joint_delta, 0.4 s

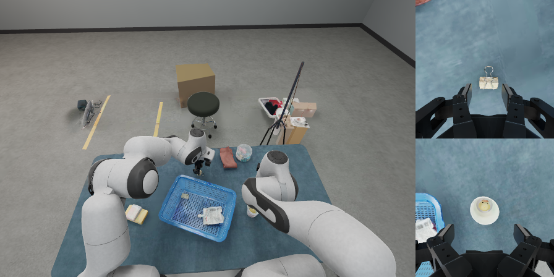R joints 8 -32 -14 -165 -10 133 -21, 326 -273 193, 0 0 -100, -36 -93 0, 85. L joints 2 37 -26 -108 24 140 27, 580 4 47, 0 0 -100, -94 34 0, 44. Camera -53 -18 1082, 64 -3 -77, -4 -100 0

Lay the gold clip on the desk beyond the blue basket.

R516498482500488499510501 L525427467491454437529501
